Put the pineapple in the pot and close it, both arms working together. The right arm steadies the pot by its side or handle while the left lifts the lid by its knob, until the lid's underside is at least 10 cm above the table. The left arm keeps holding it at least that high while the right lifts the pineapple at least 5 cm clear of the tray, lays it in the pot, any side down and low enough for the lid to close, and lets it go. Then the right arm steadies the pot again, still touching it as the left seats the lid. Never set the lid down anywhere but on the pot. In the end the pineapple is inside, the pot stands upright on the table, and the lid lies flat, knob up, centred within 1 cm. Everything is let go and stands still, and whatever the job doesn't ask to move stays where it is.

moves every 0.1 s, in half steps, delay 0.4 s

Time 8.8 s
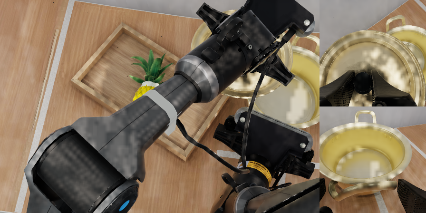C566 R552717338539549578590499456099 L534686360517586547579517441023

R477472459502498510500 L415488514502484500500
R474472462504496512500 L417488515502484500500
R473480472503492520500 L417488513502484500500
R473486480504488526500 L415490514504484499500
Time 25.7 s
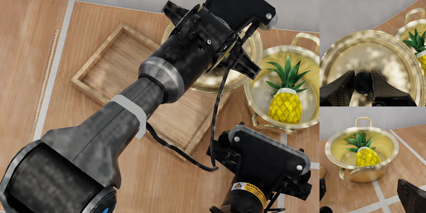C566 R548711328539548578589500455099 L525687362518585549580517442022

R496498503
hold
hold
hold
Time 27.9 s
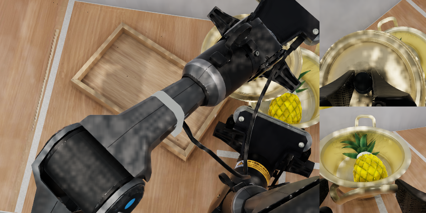C566 R552716339540547579590499456086 L545690359522586547572518433022

R502498500500500500495 L553522492500510500500
R502498500500500500495 L532534497
R500500500500500500495 L516540499
R500500500500500500505 L512538500
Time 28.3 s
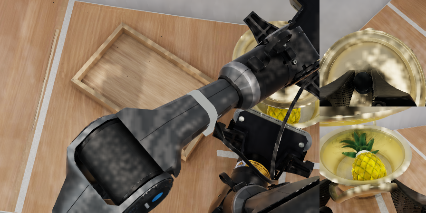C566 R552716338539548579590499456079 L558693356524586545566520428022

L506540499
L504536499
L502532500
L502528498
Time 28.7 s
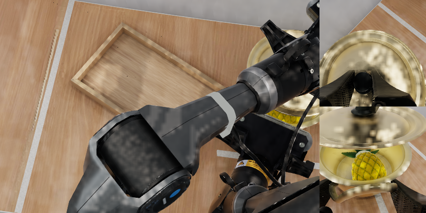C566 R552716338539548578590499456079 L562698356525586544565519426022

L500520498
L500518498
L500520500
L500522500
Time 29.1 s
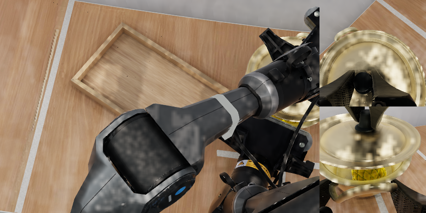C566 R552716338539548578590499456079 L562703356525586544565519426022

L500522498
L498516498
L498510498
L498508500
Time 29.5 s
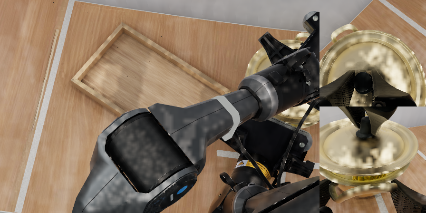C566 R552716338539548578590499456079 L562706356525586545565519426022

L498506500
L498506500
L498506498
L498506500
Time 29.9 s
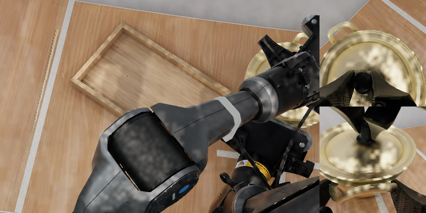C566 R552716338539548578590499456079 L562707356525586545565519426022

L496504499
L496504499
L496504499
L496504499
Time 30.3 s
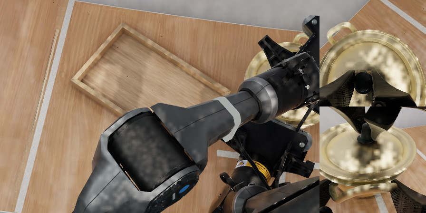C566 R552716338539548578590499456079 L563707356526586545564519426022

L496504499
L496504499
L496502499
hold
hold
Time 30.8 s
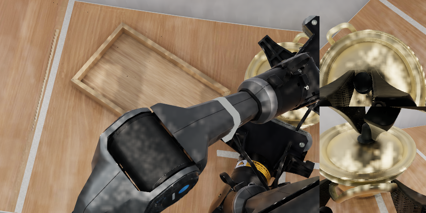C566 R552716338539548578590499456079 L563707356526585545564519426022

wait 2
L498502500500500502521
L498502500500500502521
L500498500500500500512
L506494501
L506494501
L506494501
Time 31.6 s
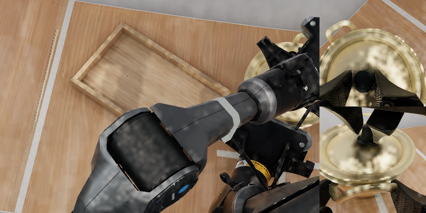C566 R552716338539548578590499456079 L561708355525586544564519426041

L506494501
R500498500500500500522 L501474494502502500506
R500500500500500500522 L496454486502502500505
R494492485500500500512 L493438481502502500510
R488484474 L495428483504502497508
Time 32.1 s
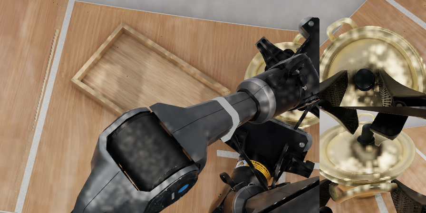C566 R552716338539548578590499456079 L561708355525586544564519426042

R484482466 L496430486
R489488467 L498442488
R489490471 L498452490502502498506
R490490475 L501460492502502498506
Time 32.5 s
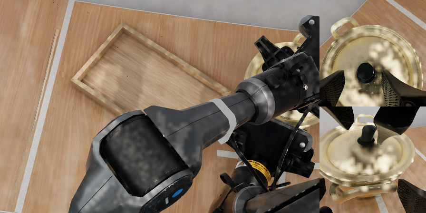C566 R551715337539547579590500456099 L560702353524587544564520426054

R492490477 L501464494
R495492481 L501466496
R497492480 L501466496
R497490482 L501464496
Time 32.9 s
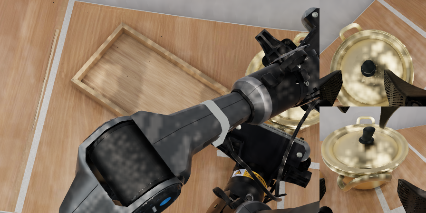C566 R549712333539548579589501455099 L559696352524587544565520426059

R497490482 L503464495
R500492488 L504470497
R501496492 L504476497
R503496495 L504482497
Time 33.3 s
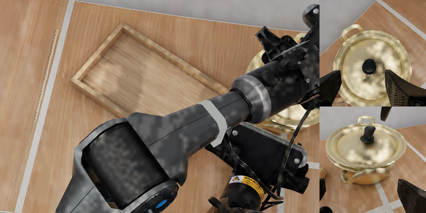C566 R548711330539548578589501455099 L558693351524587544565520426059

R502498498 L504482499
R502498498 L504482499
R502498498 L504482499
L504486499
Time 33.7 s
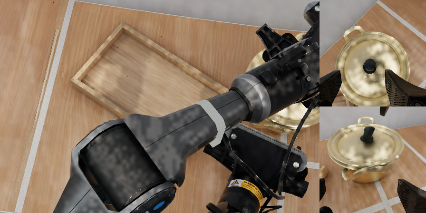C566 R547711329539548578589501455099 L558692351524587544565520426059

L504490499
L502496500
hold
hold
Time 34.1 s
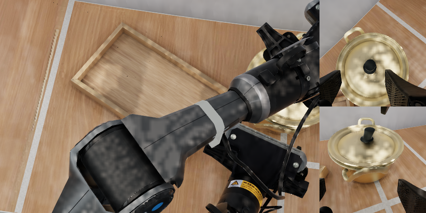C566 R547710329540548579589500455099 L559690351525586545564520426059

hold
hold
hold
hold
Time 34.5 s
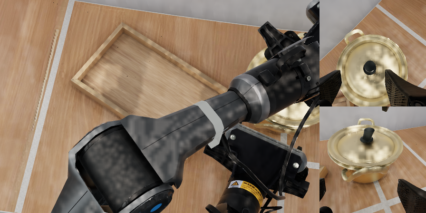C566 R547710329540547579589499455099 L559690351525586545564520426059

hold
hold
hold
hold
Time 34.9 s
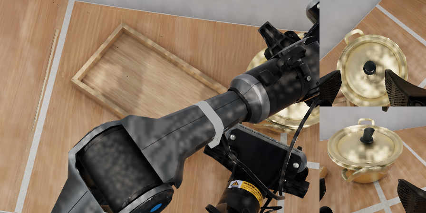C566 R547710329540547579589499455099 L559690351525586545564520426059

hold
hold
hold
hold
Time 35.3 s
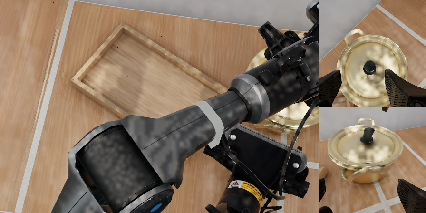C566 R547710329540547579589499455099 L559690351525586545564520426059

done
